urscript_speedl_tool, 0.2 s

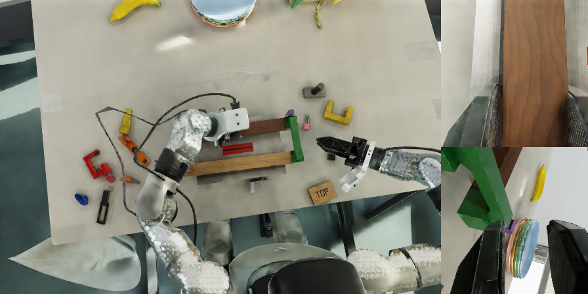R 236 682 121, -86 38 35, -36 -93 12, 22. L 47 755 163, 64 76 9, 14 0 -99, 30. Camera 833, 0 99 16, 100 0 0

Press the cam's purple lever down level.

speedl(in_tool([-0.028, 0.028, 0.055, 0.68, 0.01, 0.01]), a=5) # right
rq_move(183) # right
speedl(in_tool([0.000, 0.000, 0.000, 0.00, 0.00, 0.00]), a=5) # left
rq_move(254) # left
